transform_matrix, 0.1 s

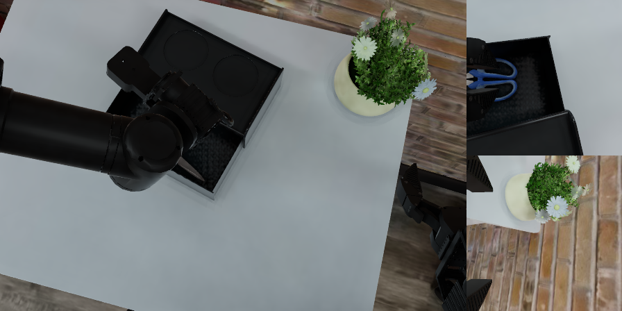R 478 -218 130, 81 15 -57, 17 -98 -2, 108. L 412 259 55, -2 29 -96, 91 -38 -14, 27. Camera 157 37 1010, 26 8 -96, 30 -95 0
right matrix: 0.561 0.173 0.809 0.478 0.084 -0.985 0.152 -0.218 0.823 -0.017 -0.567 0.130; gripper: 0.108
left matrix: 0.404 0.914 -0.023 0.412 0.878 -0.381 0.291 0.259 0.258 -0.138 -0.956 0.055; gripper: 0.027

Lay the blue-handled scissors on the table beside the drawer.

left matrix: 0.406 0.914 -0.020 0.413 0.876 -0.383 0.293 0.260 0.260 -0.137 -0.956 0.052
